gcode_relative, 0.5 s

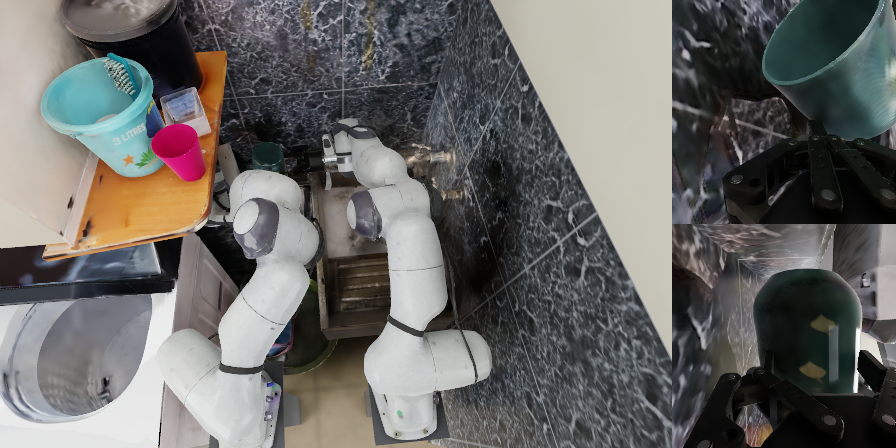R 724 103 286, 10 98 -17, -99 11 1, 83. L 741 212 301, 65 -55 -53, -72 -20 -67, 1. Camera -83 -37 1313, 47 -3 -88, -9 -100 -1

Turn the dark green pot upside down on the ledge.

T1 G91 G1 X-18.0 Y-5.2 Z2.0 A4.3 B-0.5 C2.8 S80.0
T2 G91 G1 X-19.5 Y-5.9 Z3.6 A-3.0 B-3.5 C-1.2 S0.0
